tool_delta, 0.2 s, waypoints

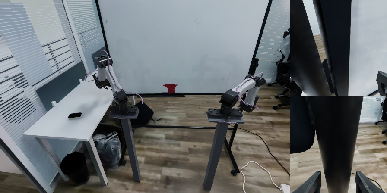R 849 823 1152, 31 22 93, 95 0 -32, 40. L -363 607 1312, 48 24 84, 87 4 -50, 88. Camera 833, -5 53 85, 100 9 0

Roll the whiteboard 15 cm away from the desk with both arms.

R495499503499497502460 L486507507501497494501
